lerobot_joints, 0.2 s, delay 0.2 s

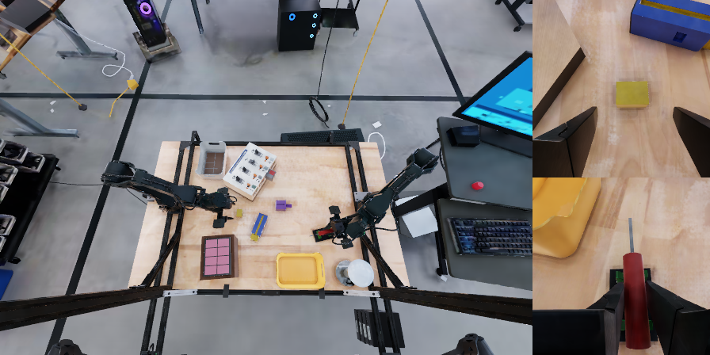R joints 44 52 17 -17 18 25, -122 -251 68, -16 63 -76, 97 25 0, 18. L joints -7 71 22 -4 -4 -4, -28 177 51, -1 -60 -80, -100 1 0, 62. Camera -296 20 1054, 40 0 -91, 1 -100 0
{"right_j1.pos": 44.4, "right_j2.pos": 51.9, "right_j3.pos": 16.7, "right_j4.pos": -17.2, "right_j5.pos": 18.3, "right_j6.pos": 24.6, "right_grip.pos": 22, "left_j1.pos": -6.6, "left_j2.pos": 71.2, "left_j3.pos": 22.0, "left_j4.pos": -4.3, "left_j5.pos": -4.1, "left_j6.pos": -4.3, "left_grip.pos": 78}

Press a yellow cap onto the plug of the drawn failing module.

{"right_j1.pos": 44.4, "right_j2.pos": 54.6, "right_j3.pos": 14.5, "right_j4.pos": -12.3, "right_j5.pos": 18.3, "right_j6.pos": 24.6, "right_grip.pos": 5, "left_j1.pos": -6.1, "left_j2.pos": 81.1, "left_j3.pos": 22.4, "left_j4.pos": 5.2, "left_j5.pos": -3.7, "left_j6.pos": -3.7, "left_grip.pos": 79}
